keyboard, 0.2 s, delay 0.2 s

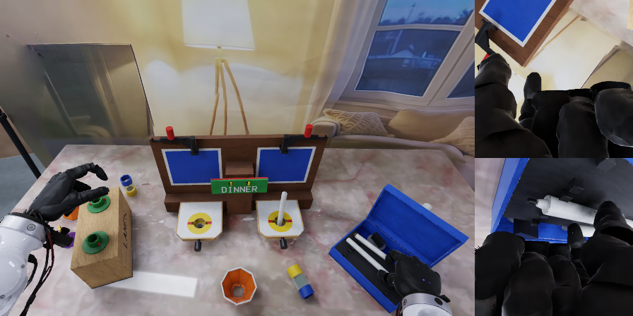R 381 664 277, -41 71 58, -80 2 -59, 17, tips -11 -136 177, -10 -166 179, -18 -134 104, -4 -136 98, 14 -135 95. L -302 451 379, 92 -2 38, -38 0 92, 24, tips 11 137 194, 11 171 182, 1 131 108, 14 131 99, 30 132 94. Camera 723, 0 70 71, 100 0 0

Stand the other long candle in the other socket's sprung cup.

R> a1 x17 thumb 2 -2 -1 index 2 4 -3
